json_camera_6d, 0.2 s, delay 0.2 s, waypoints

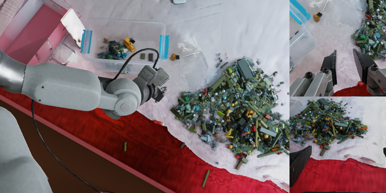R 402 316 997, 21 -59 78, 97 24 -8, 100. L 58 -35 1160, 37 -10 92, 70 69 -20, 24. Camera 1274, 0 -29 -96
{"right": {"position": [0.402, 0.316, 0.997], "rotation": [0.135, -0.771, -0.623, 0.969, 0.235, -0.081], "gripper": 0.100}, "left": {"position": [0.058, -0.035, 1.160], "rotation": [0.612, -0.720, -0.326, 0.700, 0.685, -0.202], "gripper": 0.024}}

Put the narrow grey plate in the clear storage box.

{"right": {"position": [0.402, 0.316, 0.997], "rotation": [0.135, -0.771, -0.623, 0.969, 0.235, -0.081], "gripper": 0.100}, "left": {"position": [0.080, 0.027, 1.180], "rotation": [0.615, -0.722, -0.315, 0.699, 0.685, -0.205], "gripper": 0.024}}
